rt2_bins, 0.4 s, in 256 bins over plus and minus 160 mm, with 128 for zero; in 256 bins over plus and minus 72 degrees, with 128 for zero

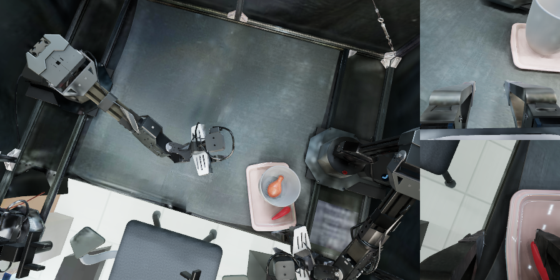R -317 -313 92, -1 54 -84, 91 36 22, 40. L -91 -86 82, 29 -70 -66, -91 -42 5, 38. Camera -234 -83 960, 18 5 -98, 28 -96 0

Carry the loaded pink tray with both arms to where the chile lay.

0 131 129 127 128 128 128 101 135 156 131 128 128 128 105
